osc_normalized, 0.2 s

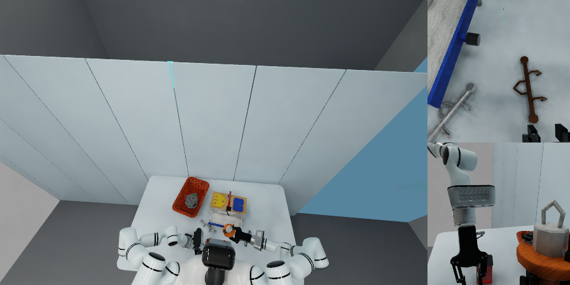R 242 -87 204, 29 92 -24, 95 -30 0, 30. L 173 83 75, 3 -42 -90, -100 -7 -1, 31. Camera -67 14 1340, 68 2 -73, 5 -100 2

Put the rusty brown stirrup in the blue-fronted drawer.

[0.064, -0.015, 0.109, 0.039, 0.008, -0.010, 0.98, 0.002, 0.003, 0.008, 0.000, 0.000, 0.000, -0.05]
